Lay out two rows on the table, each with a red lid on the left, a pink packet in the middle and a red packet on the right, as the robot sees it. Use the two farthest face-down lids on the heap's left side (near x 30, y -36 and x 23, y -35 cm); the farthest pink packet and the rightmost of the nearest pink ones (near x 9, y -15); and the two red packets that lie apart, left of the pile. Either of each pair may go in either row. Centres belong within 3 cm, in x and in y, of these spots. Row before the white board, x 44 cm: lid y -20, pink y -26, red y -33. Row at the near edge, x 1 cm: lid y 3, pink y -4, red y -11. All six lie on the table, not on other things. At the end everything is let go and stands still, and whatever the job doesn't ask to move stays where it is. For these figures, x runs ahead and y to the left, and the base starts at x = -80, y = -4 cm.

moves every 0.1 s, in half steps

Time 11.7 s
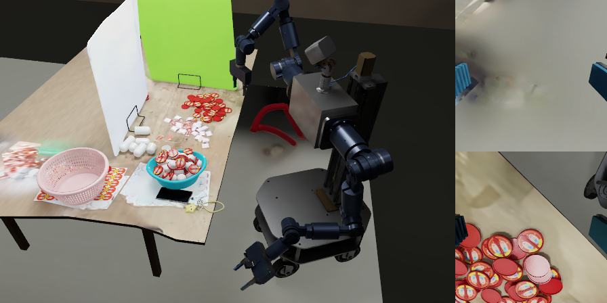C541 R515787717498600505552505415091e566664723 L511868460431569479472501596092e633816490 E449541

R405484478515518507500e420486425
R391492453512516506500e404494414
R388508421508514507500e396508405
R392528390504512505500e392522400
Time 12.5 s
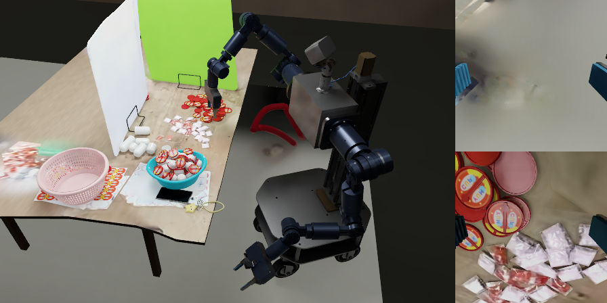C541 R477799671495600507533508406091e527674686 L511868460431569479472501596092e633816490 E449541

R494572360486508491500e441560437
R505558392490506493500e459548454
R508534437494504495500e478530474
R504514478e493512490
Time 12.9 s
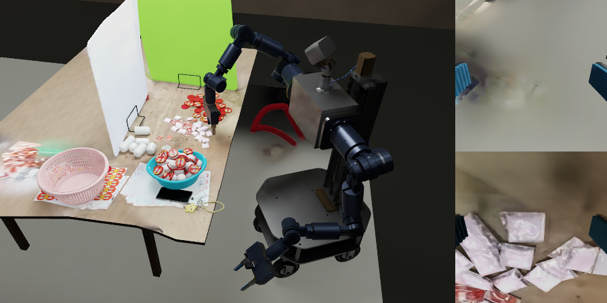C541 R478808652500600501529501404091e519682677 L512868459431569479472501596092e634816490 E449541

R500504497
hold
hold
hold
R502508503500500500462
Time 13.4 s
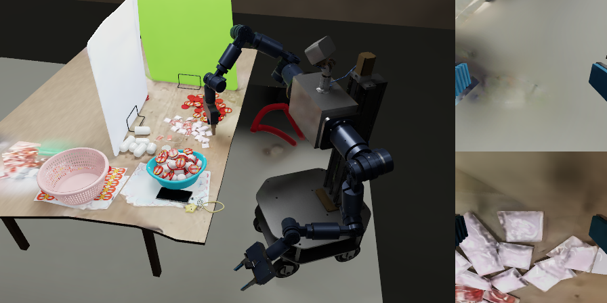C541 R477808652500600500529500404083e519683677 L512868459431569479472501596092e634816490 E449541

R503514508500500500462
R503514508500500500478
R503514508500502500495e488508521
R504516509e488510524
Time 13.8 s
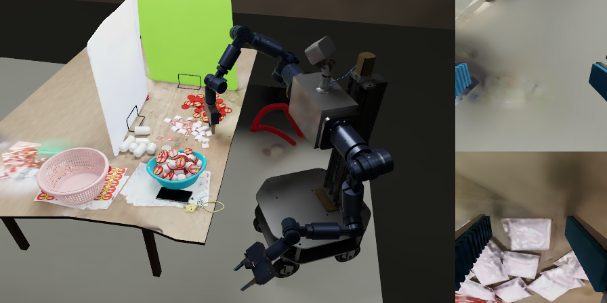C541 R478811653500600500528500404055e518684679 L512868459431569479472501596092e634816490 E449541

R503514508
R502516503
R501518502
R500520500
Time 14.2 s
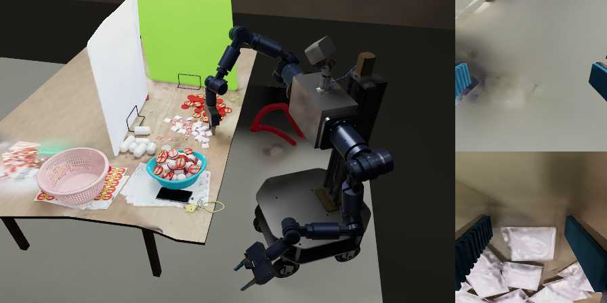C541 R479814654500600500528500404054e516685680 L512868459431569479472501596092e634816490 E449541

R493512498
R489506498
R485504496500500500495
R484502495500500500495
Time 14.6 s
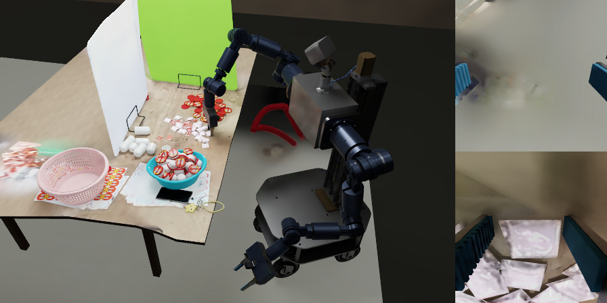C541 R476816654500600500527500404052e515687679 L512868459431569479472501596092e634816490 E449541

R489502495
R496502498
hold
hold
R498502501
R500504500
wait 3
R498502501
R500504500
